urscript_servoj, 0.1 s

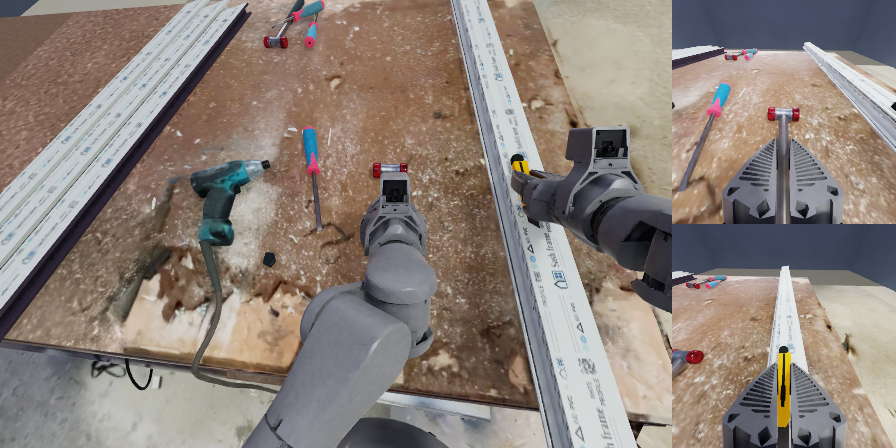R joints -32 -4 -3 -94 6 -61 -1, 733 -209 58, 77 5 -63, 6 -100 0, 21. L joints 34 -7 26 -81 -24 40 40, 694 27 18, 79 5 -61, 6 -100 1, 21. Camera 327 24 537, 50 17 -85, 13 -98 -12
servoj([-0.5608, -0.0698, -0.0478, -1.6361, 0.0968, -1.0616, -0.0124]) # right
rq_move(210) # right
servoj([0.5867, -0.1257, 0.4552, -1.4195, -0.4225, 0.6928, 0.6950]) # left
rq_move(211) # left

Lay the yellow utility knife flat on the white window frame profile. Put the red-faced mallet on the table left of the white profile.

rq_move(178) # right
rq_move(146) # left
